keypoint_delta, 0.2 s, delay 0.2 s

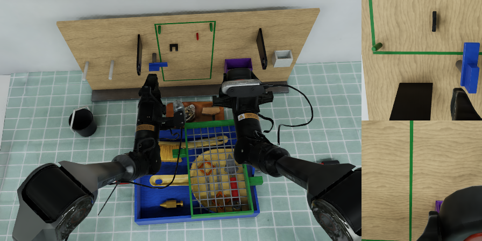R 122 670 454, -3 18 98, 100 -4 4, 61. L -98 675 450, 5 1 100, 1 100 -1, 28. Camera 858, -4 89 45, 100 4 0

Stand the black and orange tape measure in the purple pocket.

R500489502542487504461492500 L508512512479501500481492499
